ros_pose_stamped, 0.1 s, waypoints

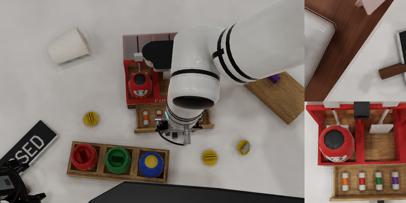R 301 -46 79, 9 -1 -100, -3 -100 0, 30. L 219 254 73, 19 -25 -95, 87 49 4, 63. Camera 105 21 764, 36 -3 -93, -8 -100 0
right_pose: {position: {x: 0.3011, y: -0.0462, z: 0.0788}, orientation: {x: 0.999, y: -0.013, z: 0.047, w: 0.002}}
right_gripper: {position: 0.0295}
left_pose: {position: {x: 0.2192, y: 0.2537, z: 0.0728}, orientation: {x: 0.502, y: 0.850, z: -0.062, w: 0.146}}
left_gripper: {position: 0.0631}

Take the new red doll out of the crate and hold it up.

right_pose: {position: {x: 0.3014, y: -0.0465, z: 0.0840}, orientation: {x: 0.999, y: -0.008, z: 0.046, w: 0.000}}
right_gripper: {position: 0.0297}
left_pose: {position: {x: 0.2190, y: 0.2497, z: 0.0779}, orientation: {x: 0.233, y: 0.945, z: -0.168, w: 0.156}}
left_gripper: {position: 0.0638}
